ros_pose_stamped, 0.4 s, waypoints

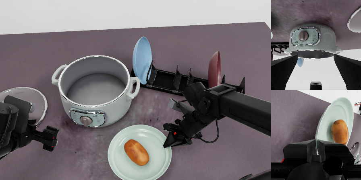R 179 -135 82, -14 61 -78, -13 77 63, 4. L 207 218 184, 68 -31 -66, 41 91 -1, 77. Camera -165 -5 753, 65 -5 -76, -7 -100 1
right_pose: {position: {x: 0.1792, y: -0.1351, z: 0.0816}, orientation: {x: 0.085, y: -0.939, z: -0.331, w: 0.047}}
right_gripper: {position: 0.0038}
left_pose: {position: {x: 0.2069, y: 0.2178, z: 0.1844}, orientation: {x: 0.188, y: 0.892, z: -0.092, w: 0.400}}
left_gripper: {position: 0.0765}

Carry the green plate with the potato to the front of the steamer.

right_pose: {position: {x: 0.1778, y: -0.0168, z: 0.0804}, orientation: {x: 0.077, y: -0.932, z: -0.351, w: 0.036}}
right_gripper: {position: 0.0000}
left_pose: {position: {x: 0.2067, y: 0.2176, z: 0.1843}, orientation: {x: 0.188, y: 0.892, z: -0.092, w: 0.400}}
left_gripper: {position: 0.0778}
